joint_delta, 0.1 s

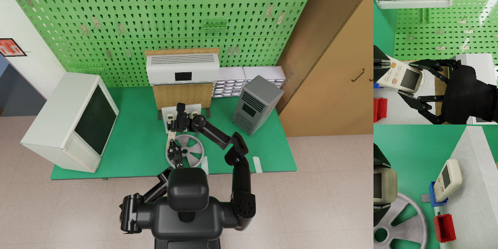R joints -74 -12 69 -71 -146 33 -72, 542 90 285, 28 32 -90, 3 -94 -33, 46. L joints -4 21 -49 -113 10 8 69, 469 100 253, 95 30 11, 31 -95 -3, 0. Camera -94 -1 1394, 52 0 -86, 0 -100 0

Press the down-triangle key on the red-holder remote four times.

R500500500500500500500455 L500500500506500496499500
